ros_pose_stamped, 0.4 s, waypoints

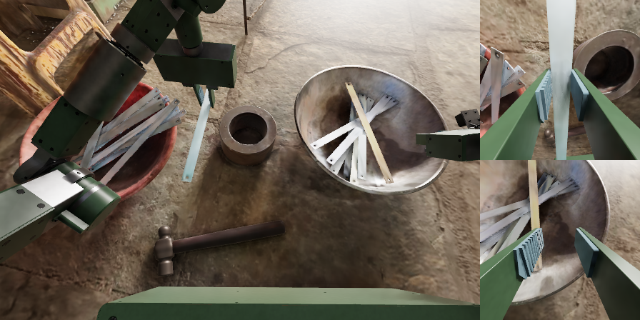R 477 -358 167, 55 -4 -83, 10 -99 12, 40. L 589 158 160, 6 -2 -100, -15 -99 1, 21. Camera 226 71 579, 43 1 -90, 1 -100 0
right_pose: {position: {x: 0.4771, y: -0.3580, z: 0.1666}, orientation: {x: 0.955, y: 0.064, z: 0.287, w: 0.042}}
right_gripper: {position: 0.0402}
left_pose: {position: {x: 0.5890, y: 0.1578, z: 0.1598}, orientation: {x: 0.997, y: -0.075, z: 0.029, w: 0.009}}
left_gripper: {position: 0.0211}

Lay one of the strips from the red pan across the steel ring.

right_pose: {position: {x: 0.5343, y: -0.3123, z: 0.1499}, orientation: {x: 0.991, y: 0.025, z: 0.132, w: 0.016}}
right_gripper: {position: 0.0395}
left_pose: {position: {x: 0.5809, y: 0.0926, z: 0.1186}, orientation: {x: 1.000, y: -0.005, z: 0.004, w: 0.001}}
left_gripper: {position: 0.0000}
